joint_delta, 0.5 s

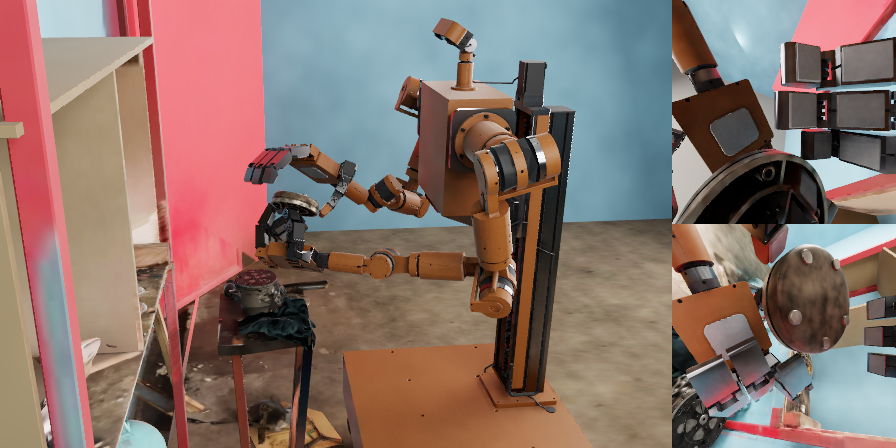R joints 111 -94 -137 -95 -120 22 137, 419 77 355, 20 59 -78, -97 22 -8, 114, tips -129 -32 146, -226 -161 109, -202 -193 107, -175 -220 93. L joints -76 -106 -65 91 -150 -4 -150, 469 25 337, -29 -45 85, 35 -87 -34, 0, tips -140 70 117, -118 88 111, -67 85 94, -46 110 85. Camera 509 1779 923, -9 -93 -34, -100 10 0

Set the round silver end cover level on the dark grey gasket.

R508500491514499513507490t500498499i514509510m514509510r513509510 L500500500500500500499500t500500499i500500501m500500500r501499499
